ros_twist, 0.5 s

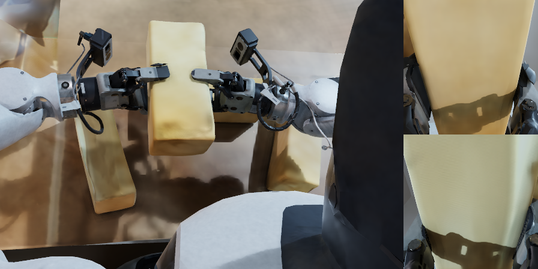R 375 65 222, 18 98 -1, -1 -1 -100, 80. L 376 117 224, 17 -98 0, 0 0 100, 80. Camera 11 200 847, 39 -21 -90, -8 -98 20

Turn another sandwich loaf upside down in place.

right_twist: {linear: {x: 0.000, y: 0.001, z: 0.004}, angular: {x: 0.00, y: -0.01, z: 0.00}}
right_gripper: {position: 0.103}
left_twist: {linear: {x: 0.000, y: 0.000, z: 0.000}, angular: {x: 0.00, y: -0.01, z: 0.01}}
left_gripper: {position: 0.039}
